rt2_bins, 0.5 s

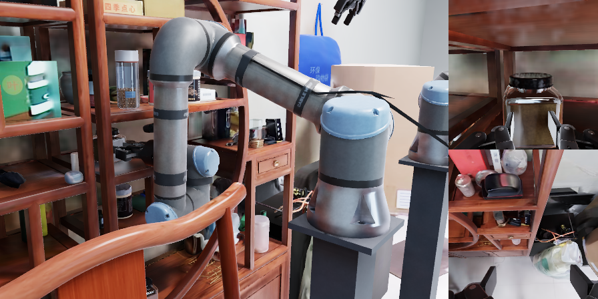R 374 -375 415, 49 -2 -87, -3 -100 1, 88. L 693 344 43, 98 20 0, 20 -98 -1, 46. Camera -292 985 311, 65 -73 -23, -75 -67 0

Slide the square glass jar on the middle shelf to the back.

0 128 128 128 128 128 128 0 130 130 128 128 129 125 122
